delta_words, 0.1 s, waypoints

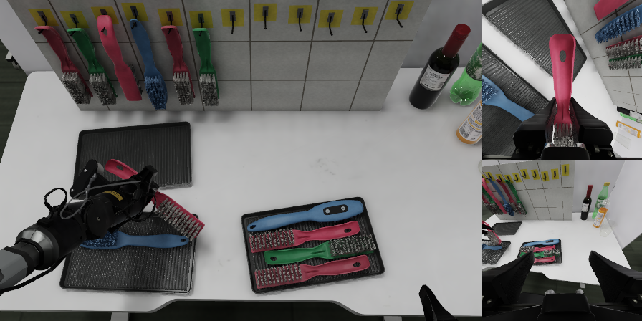R 285 595 99, -13 48 87, 99 10 10, 99. L -206 742 318, 22 80 55, 60 -56 57, 23. Camera 853, -3 89 46, 100 3 0

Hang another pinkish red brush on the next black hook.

R right 0 tipaway 0 L right 20 up 20 away 30 tipaway 11 cw 6 tipleft 5 close 23
